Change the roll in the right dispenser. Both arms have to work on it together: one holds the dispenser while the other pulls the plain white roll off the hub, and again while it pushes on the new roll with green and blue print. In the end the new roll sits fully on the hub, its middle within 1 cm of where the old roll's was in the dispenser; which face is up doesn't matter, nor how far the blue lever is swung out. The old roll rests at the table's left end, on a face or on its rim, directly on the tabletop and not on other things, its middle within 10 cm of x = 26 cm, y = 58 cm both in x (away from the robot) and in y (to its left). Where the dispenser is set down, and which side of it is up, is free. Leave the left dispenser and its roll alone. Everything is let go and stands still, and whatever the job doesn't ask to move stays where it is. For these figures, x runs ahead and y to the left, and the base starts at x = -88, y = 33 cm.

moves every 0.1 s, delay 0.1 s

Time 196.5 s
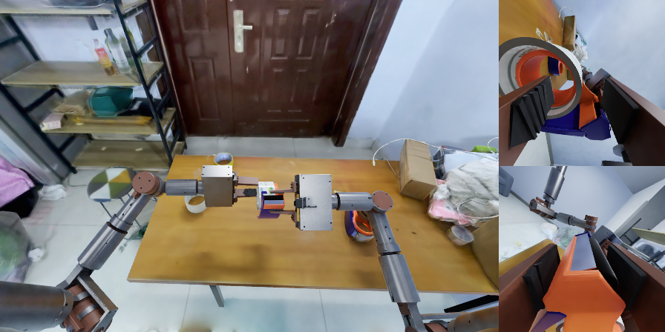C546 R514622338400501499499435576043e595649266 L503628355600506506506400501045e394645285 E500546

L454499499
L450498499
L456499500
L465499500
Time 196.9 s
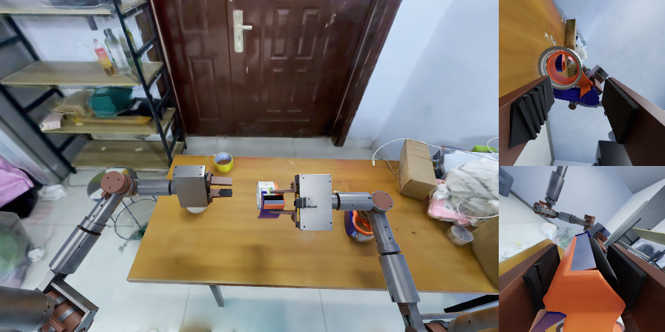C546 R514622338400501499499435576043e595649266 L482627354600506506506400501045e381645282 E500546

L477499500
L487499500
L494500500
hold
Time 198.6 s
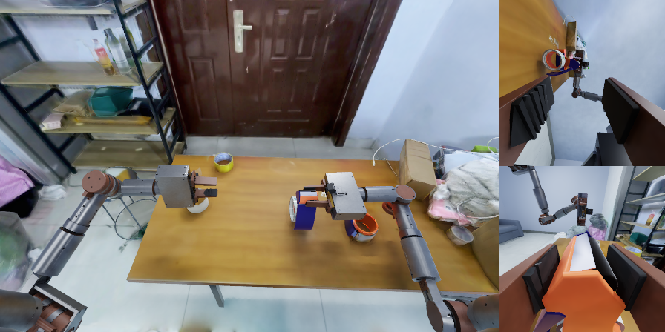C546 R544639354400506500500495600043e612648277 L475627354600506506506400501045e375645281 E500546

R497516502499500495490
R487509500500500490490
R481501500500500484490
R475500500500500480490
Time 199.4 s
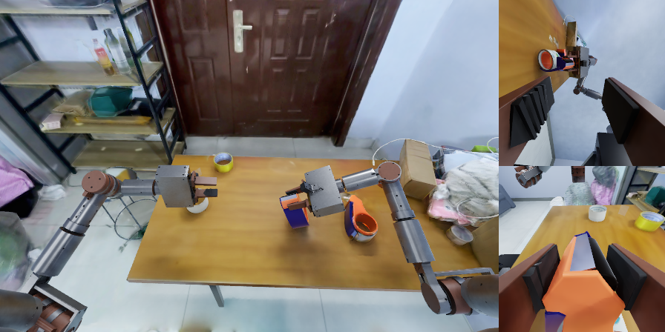C546 R529647355414552499500501600043e611643289 L475627354600506506506400501045e375645280 E500546

R471509502501500476490
R472512501501499476490
R474515501501499477490
R477514501501499479490
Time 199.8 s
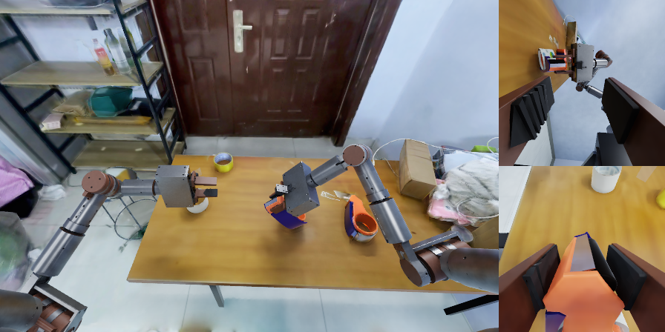C546 R517654355443582500500500600043e599635302 L475627354600506506506400501045e375645280 E500546

R479514501500500480490
R482514501500500482490
R485514501501499483490
R486515500501499483490
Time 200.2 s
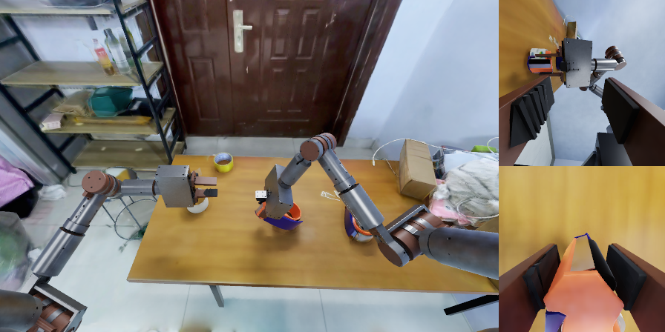C546 R510662355469595499500501600043e585626310 L475627354600506506506400501045e375645280 E500546

R488515500500500484490
R490516500500500484490
R491515500500500485490
R493513500500500487490
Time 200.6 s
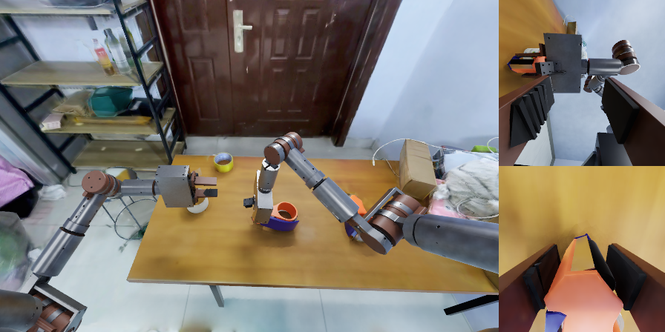C546 R506670355494600498500502600043e573617313 L475627354600506506506400501045e375645280 E500546

R494512499500500489490
R496508500500500493490e487483505
R498505500500500495490e493487506
R501502501501500497490
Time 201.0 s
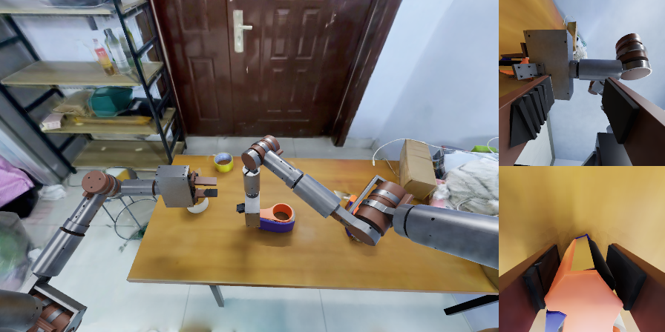C546 R504674355506600499499501600043e565611314 L475627354600506506506400501045e375645280 E500546

hold
hold
hold
hold
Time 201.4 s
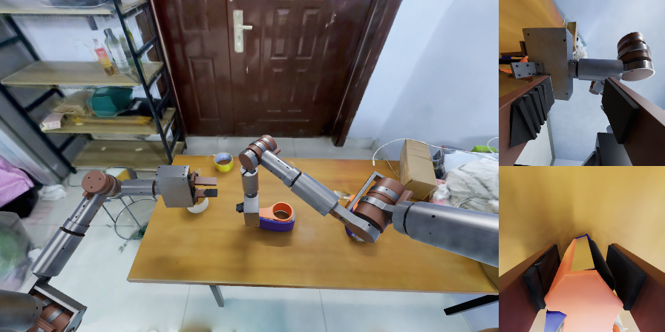C546 R504674355506600499499501600043e564610314 L475627354600506506506400501045e375645280 E500546

R500499500500500500527
R500499500500500500527
R500500500500500500519
hold
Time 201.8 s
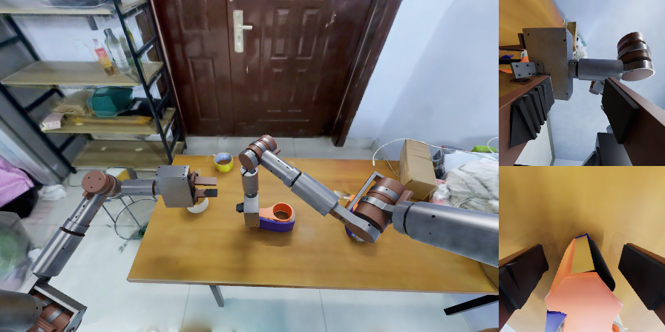C546 R504674355506600499499501600069e564610314 L475627354600506506506400501045e375645280 E500546

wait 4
R500496500
R499493500
R500480501
R500468500
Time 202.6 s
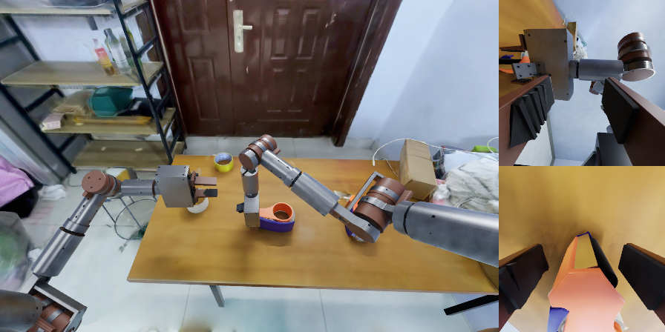C546 R504672354507600499499501600069e565609315 L475627354600506506506400501045e375645280 E500546

R503460501
R507456501
R511464502e511488515
R514472502e514491514
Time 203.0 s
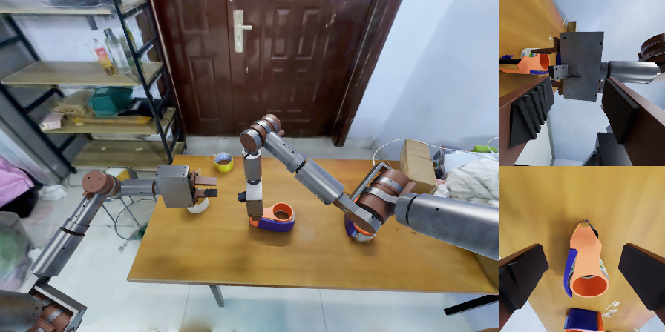C546 R507654354506600498499502600069e566605319 L475627354600506506506400501045e375645280 E500546

R512482503
R506490501
R503495500
hold
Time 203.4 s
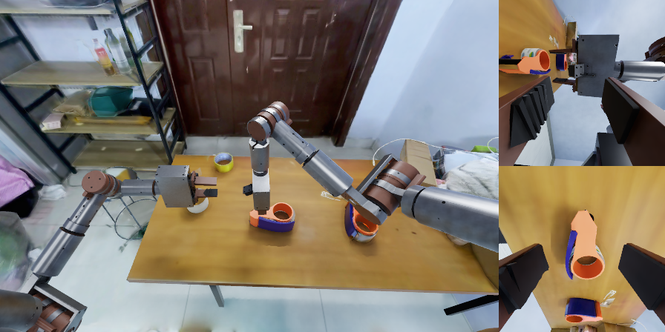C546 R511648354507600499499501600069e569603322 L475627354600506506506400501045e375645280 E500546

hold
hold
hold
hold
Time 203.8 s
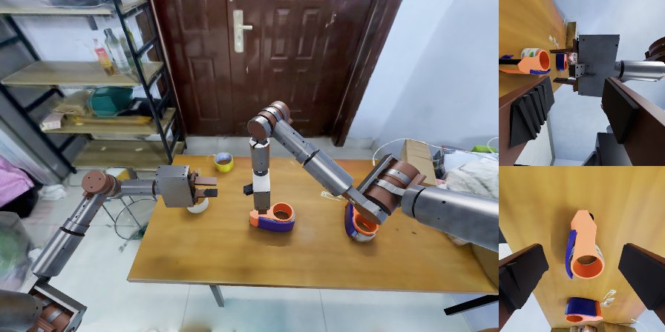C546 R511648355507600499499501600069e569603322 L475627354600506506506400501045e375645280 E500546

hold
hold
hold
hold
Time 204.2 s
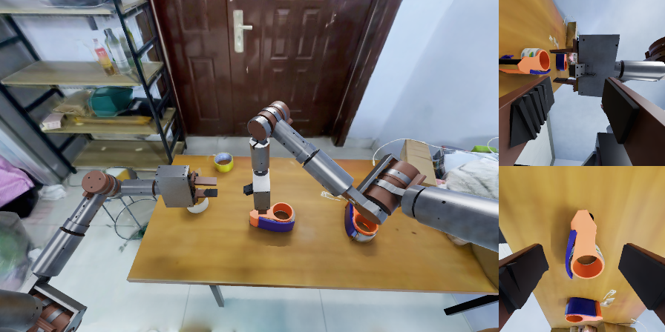C546 R511648355507600499499501600069e569603322 L475627354600506506506400501045e375645280 E500546

hold
hold
hold
hold
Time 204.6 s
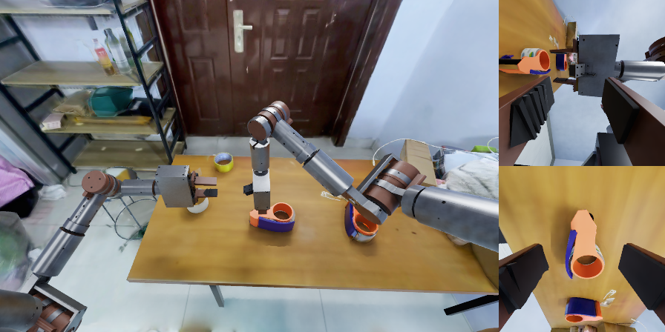C546 R511648355507600499499501600069e569603322 L475627354600506506506400501045e375645280 E500546

done
